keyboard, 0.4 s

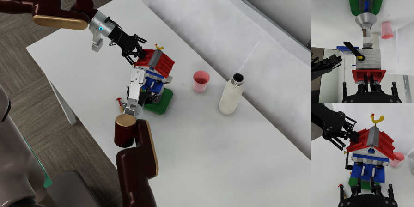R -41 994 613, 18 48 86, 98 0 -20, 22. L -44 939 720, 77 54 -32, 39 -1 92, 5. Camera 1218, 0 87 49, 100 0 0

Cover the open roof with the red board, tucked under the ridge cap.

L> d1 f4 w1 k2 l3 x5
